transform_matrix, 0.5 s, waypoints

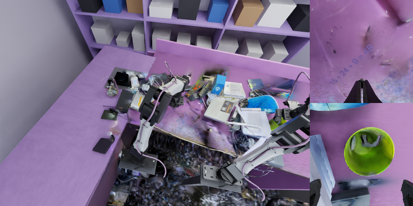R 337 -556 114, 14 -14 -98, -8 -99 13, 88. L 353 75 41, -2 0 -100, 8 -100 0, 2. Camera -121 114 831, 52 10 -85, 18 -98 0
right matrix: 0.987 -0.079 0.140 0.337 -0.059 -0.988 -0.141 -0.556 0.149 0.131 -0.980 0.114; gripper: 0.088
left matrix: 0.997 0.079 -0.017 0.353 0.079 -0.997 0.002 0.075 -0.017 -0.004 -1.000 0.041; gripper: 0.002

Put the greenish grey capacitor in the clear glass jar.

right matrix: 0.985 -0.081 0.155 0.334 -0.057 -0.986 -0.155 -0.551 0.165 0.144 -0.976 0.132; gripper: 0.090
left matrix: 0.997 0.079 -0.024 0.352 0.079 -0.997 0.004 0.075 -0.023 -0.006 -1.000 0.038; gripper: 0.000
